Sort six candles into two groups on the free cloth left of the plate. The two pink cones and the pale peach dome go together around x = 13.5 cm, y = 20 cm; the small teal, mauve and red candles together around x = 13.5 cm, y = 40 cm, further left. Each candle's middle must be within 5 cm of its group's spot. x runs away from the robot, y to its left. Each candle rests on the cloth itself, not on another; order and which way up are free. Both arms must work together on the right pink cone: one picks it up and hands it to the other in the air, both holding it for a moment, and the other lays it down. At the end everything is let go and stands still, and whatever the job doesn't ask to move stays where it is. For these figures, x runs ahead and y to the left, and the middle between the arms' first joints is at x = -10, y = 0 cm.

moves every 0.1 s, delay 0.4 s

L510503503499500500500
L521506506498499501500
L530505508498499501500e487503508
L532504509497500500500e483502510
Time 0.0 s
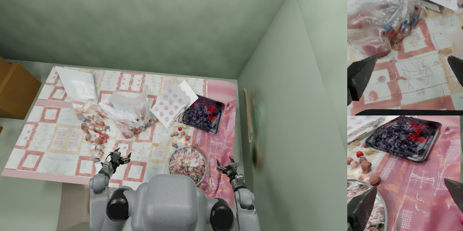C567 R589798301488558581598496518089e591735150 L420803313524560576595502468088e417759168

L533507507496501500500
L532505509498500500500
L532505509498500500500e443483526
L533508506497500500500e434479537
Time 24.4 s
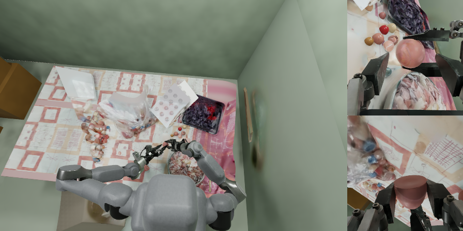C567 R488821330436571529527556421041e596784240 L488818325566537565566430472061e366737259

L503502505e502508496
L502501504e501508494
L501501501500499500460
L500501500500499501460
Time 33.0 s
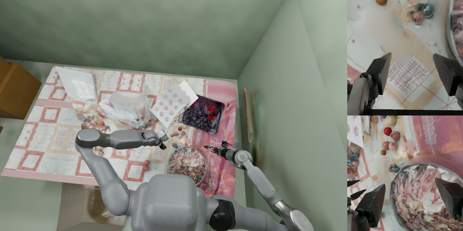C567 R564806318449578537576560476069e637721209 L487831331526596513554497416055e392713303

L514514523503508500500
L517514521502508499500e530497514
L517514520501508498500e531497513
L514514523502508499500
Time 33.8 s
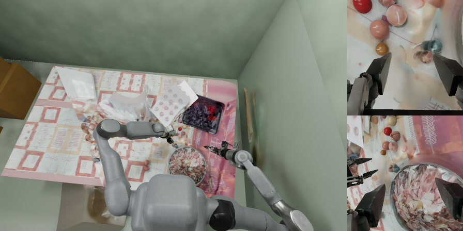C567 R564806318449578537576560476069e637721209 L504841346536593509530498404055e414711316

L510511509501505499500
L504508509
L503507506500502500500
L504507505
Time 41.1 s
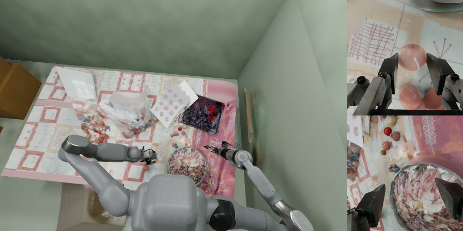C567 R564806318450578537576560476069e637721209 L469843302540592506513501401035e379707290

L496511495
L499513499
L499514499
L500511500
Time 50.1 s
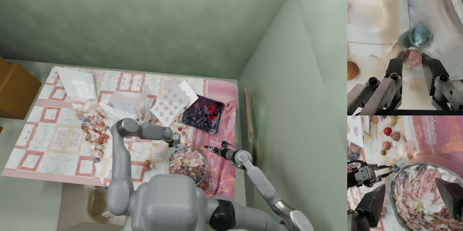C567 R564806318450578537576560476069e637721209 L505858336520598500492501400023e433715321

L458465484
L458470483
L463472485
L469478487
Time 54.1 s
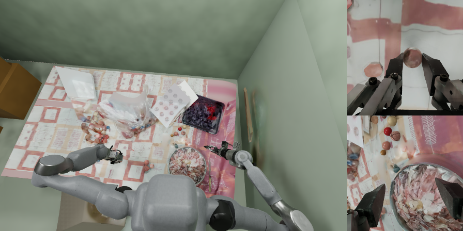C567 R564806318450578537576560476069e637721209 L400851302521598499492501400023e365698263

L501506501
L500506500
L500506500
L500505500
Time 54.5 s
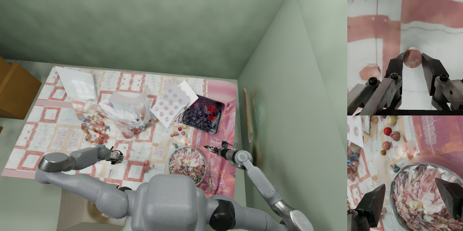C567 R564806318450578537576560476069e637721209 L400855302520598499492501400023e366700267

L501503501500500500520
L501501500500500500520
L501500501500500500517
L500500500500500500506
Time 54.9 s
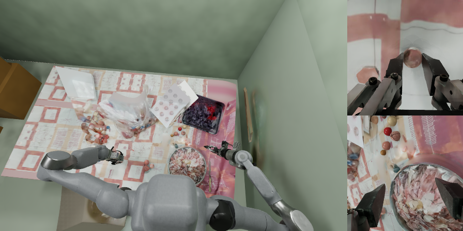C567 R564806318450578537576560476069e637721209 L400857302520598499492501400023e367701269

L500499500e498502496
L500499500
L501500500
hold
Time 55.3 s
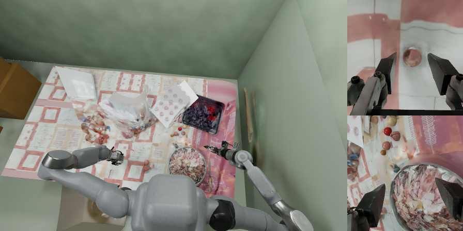C567 R564806318450578537576560476069e637721209 L400858302520598499492501400041e367701270

hold
hold
hold
hold
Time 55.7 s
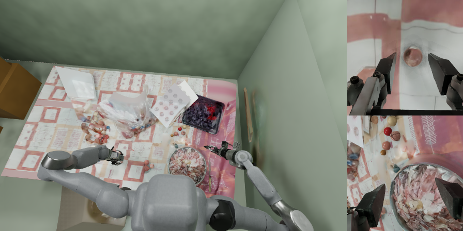C567 R564806318450578537576560476069e637721209 L400858302520598499491501400042e366701268

L498487500
L495474501
L512465508501501500500
L530462512501502499500
L544462514501504498500e498494491
L546466513500503499500e501495501
L545471514501503499500
L538475511501503500500
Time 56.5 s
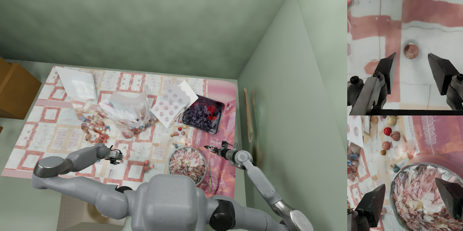C567 R564806318450578537576560476069e637721209 L399850302519598498492500400042e364698261

L532482506500503500500
L529486506
L527490506e507499516
L527492507500502499500e508500516
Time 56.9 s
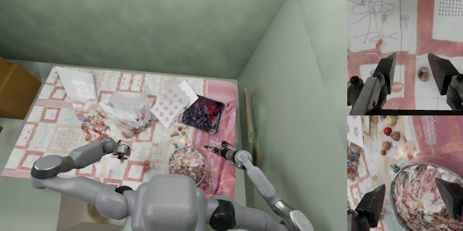C567 R564806318450578537576560476069e637721209 L418835309520598499488501401042e365694262

L529494506
L528496507500502500500
L528498506
L528500507500502500500
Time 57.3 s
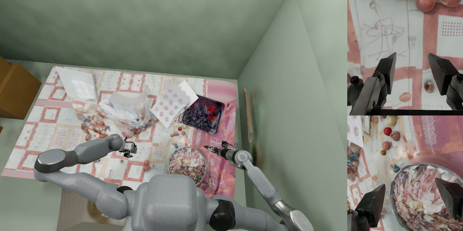C567 R564806318450578537576560476069e637721209 L429829312520598498486501401042e368692270

L528503507500503500500
L527505508e515508524
L526506508e515510522
L528506508500501500500
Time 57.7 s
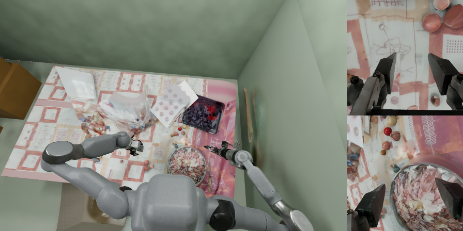C567 R564806318450578537576560476069e637721209 L441828315520598498484501401042e374691279

L527506508
L527506508500502500500
L527506508
L527506509500502500500
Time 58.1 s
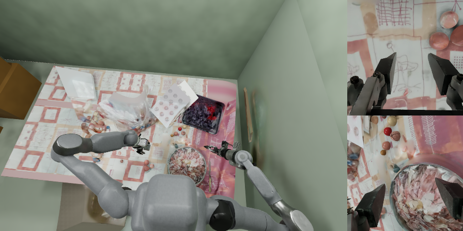C567 R564806318450578537576560476069e637721209 L451829318520598497482501402042e379693288

L526506509
L526506510
L527507509500501500500
L527507509
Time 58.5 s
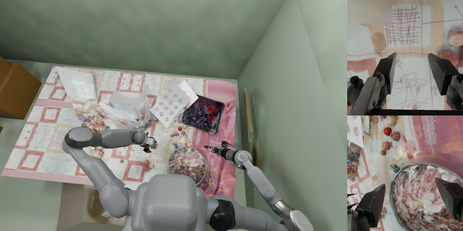C567 R564806318450578537576560476069e637721209 L464832321520598496479501402042e389696299

L527506509501502500500
L527506510e528503516
L527506509e529502516
L526506510500501500500
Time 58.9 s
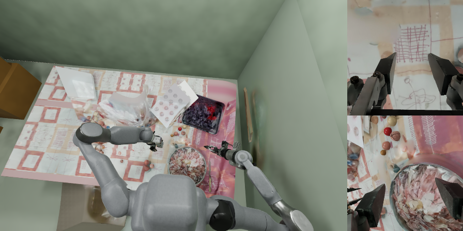C567 R564806318450578537576560476069e637721209 L475835324520598496477500403042e398699306

L526507509
L527506509500502500500
L527507509
L527507509
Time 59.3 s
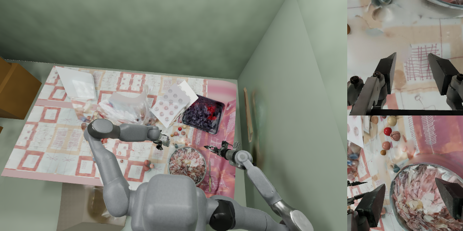C567 R564806318450578537576560476069e637721209 L486837328520598496475501403042e408701313

L515504506e521499506
L513504504500501500500e520497505
L512505508
L515505506
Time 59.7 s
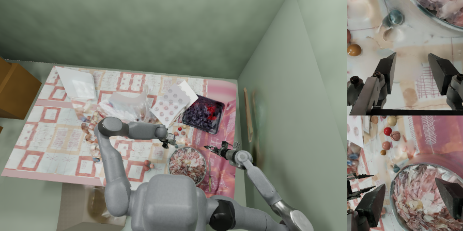C567 R564806318450578537576560476069e637721209 L497840331520598495473501404042e418704317

L510504503
L508504502
L507505502500501500500
L507504501
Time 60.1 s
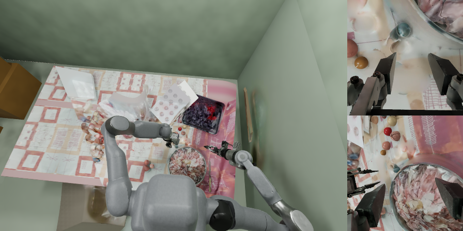C567 R564806318450578537576560476069e637721209 L503842333520598495472501404042e426705319

L506503502
L505503502
L505503501
L506503501
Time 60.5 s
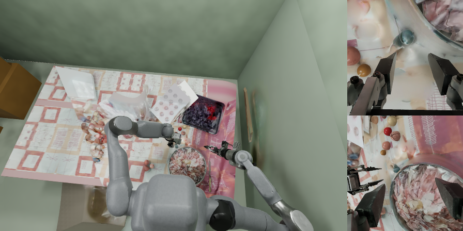C567 R564806318450578537576560476069e637721209 L506843334520598495472501404042e429707320

L505503501
L503501501
hold
hold
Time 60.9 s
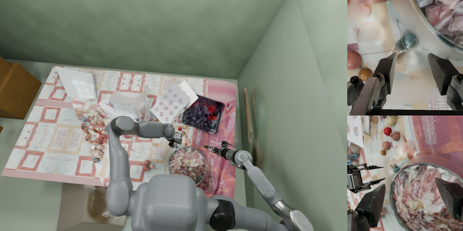C567 R564806318450578537576560476069e637721209 L508845334520598495471501404042e431709321

hold
L504510499
L506518498
L503515497
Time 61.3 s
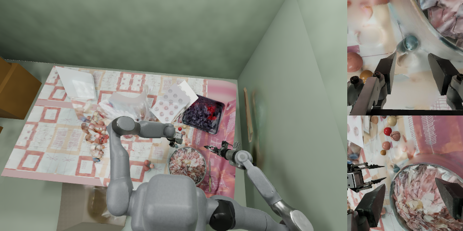C567 R564806318450578537576560476069e637721209 L509845335520598495471501404042e432710321

L501513499
L502513501
L501514499
L500512501e499514499
L500509501e498512499
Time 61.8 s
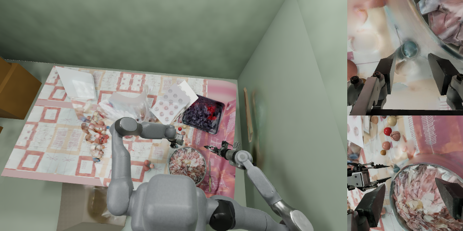C567 R564806318450578537576560476069e637721209 L511850334520598495472501404042e434713321

L501506500
L500505501
L500506501
L501507500
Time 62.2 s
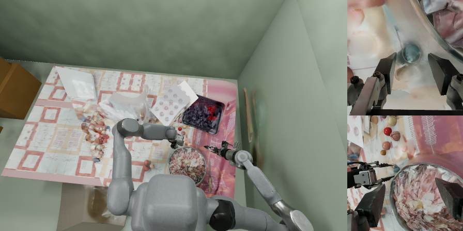C567 R564806318450578537576560476069e637721209 L512855334520598495471501404042e435717321

L501507501
L500504501
L499502501e497505499
Le497504499
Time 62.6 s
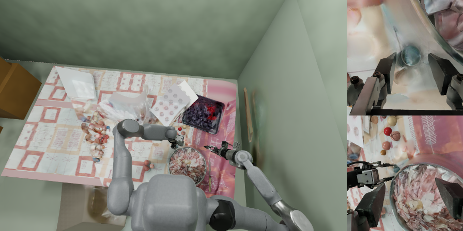C567 R564806318450578537576560476069e637721209 L512857333520598495472501404042e435720321

hold
hold
hold
hold
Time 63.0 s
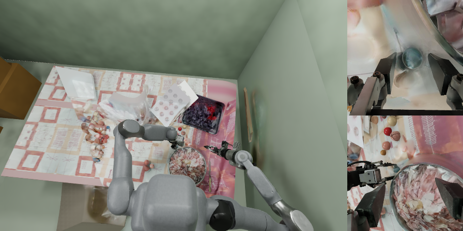C567 R564806318450578537576560476069e637721209 L513858333520598495471501404042e436721321

L499500501500500500460
L499500500500500500460
L500500500500500500470
L500500500500500500476
L500500500500500500476
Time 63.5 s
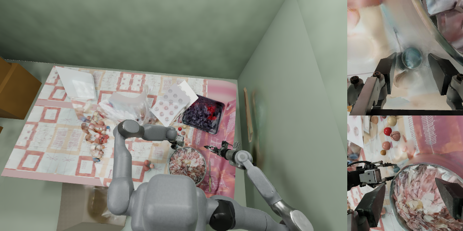C567 R564806318450578537576560476069e637721209 L512858334520598495471501404042e435722321

L500500500500500500476
L500488500
L500475500
L490462496500502500490
L478457491
L465460486500503500490
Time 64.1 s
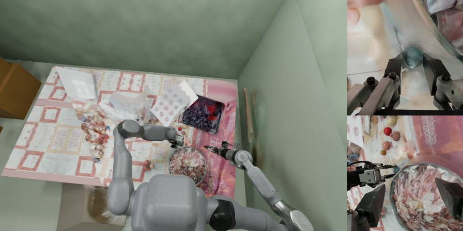C567 R564806318450578537576560476069e637721209 L512858334520598495471501404026e435722321

L458465482500503500490
L459470481
L465473482500503500490
L471480485500503500490
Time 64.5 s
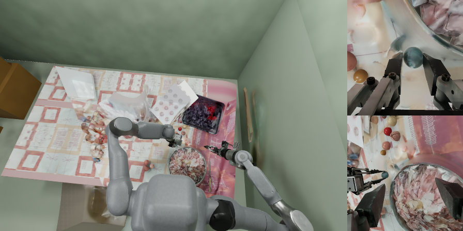C567 R564806318450578537576560476069e637721209 L507846332520598495471501404026e428712320

L474485487
L474489488500502500490
L473491488
L472494488
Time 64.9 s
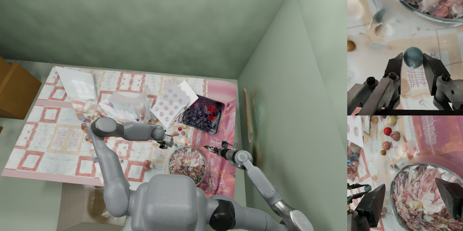C567 R564806318450578537576560476069e637721209 L490832326519598494467501405026e411699313

L472496487499502500490e483487486
L472500487e484489486
L471502489
L472505488500501500490
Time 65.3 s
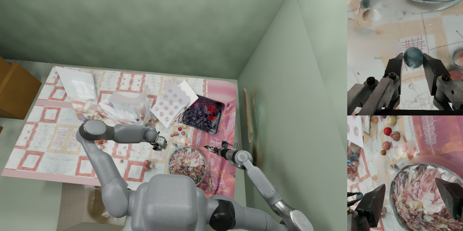C567 R564806318450578537576560476069e637721209 L479828321519598494466501406026e401693307

L473506488
L473507488500501500490
L474508489
L474508489500501500490
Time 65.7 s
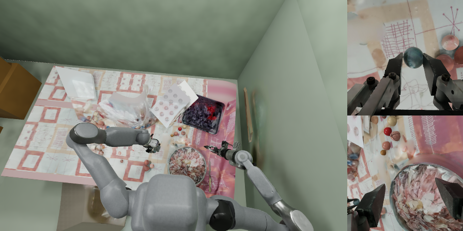C567 R564806318450578537576560476069e637721209 L469828317519598493464501407026e395690302

L473508489e479506481
L474508489500501500490e479507480
L475508488
L474508487499501500490
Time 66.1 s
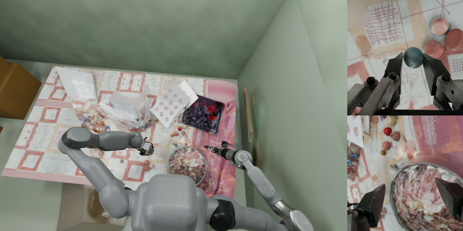C567 R564806318450578537576560476069e637721209 L458831313519598493463501407026e388690296

L473508489
L473508489499501500490
L472508490
L472508491500501500490e482507476
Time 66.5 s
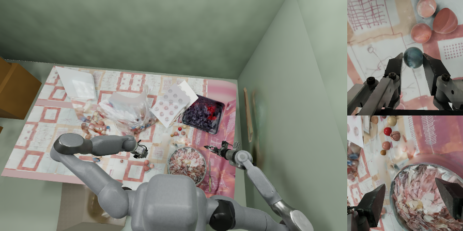C567 R564806318450578537576560476069e637721209 L445835308519598493461501408026e379692288

L472508490e482508474
L474508491
L473508491500501500490
L472508491
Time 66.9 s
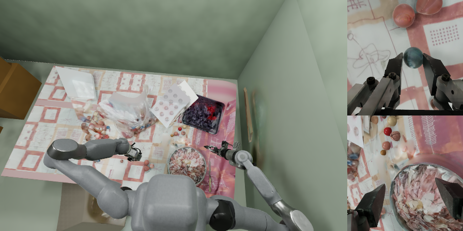C567 R564806318450578537576560476069e637721209 L436838304519598492459501409026e375693282

L472508491
L473508491500501500490
L472508491e488509473
L473510491e489511474
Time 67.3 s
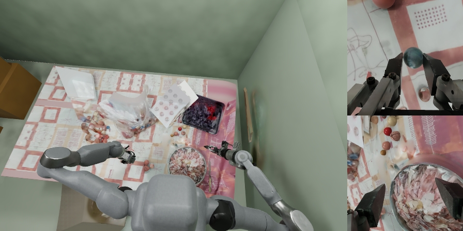C567 R564806318450578537576560476069e637721209 L423842299519598492457501410026e368696271

L477511493501500500490
L485508496
L494510499
L498513501
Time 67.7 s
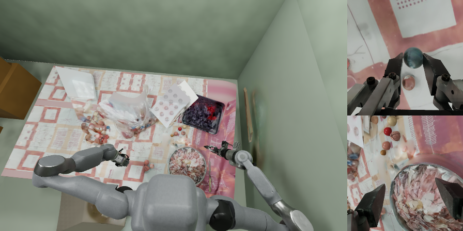C567 R564806318450578537576560476069e637721209 L414845295519598491456500410026e365698263

L498513499
L499511499
L500508499
L500507499
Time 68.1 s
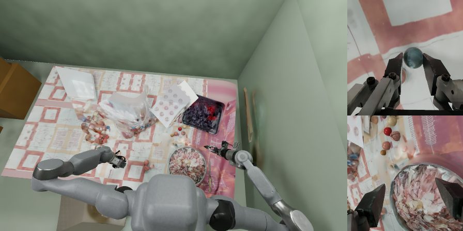C567 R564806318450578537576560476069e637721209 L407850293519598492456502410025e363700259

L500506500
L500506501
L500506501
L501505500
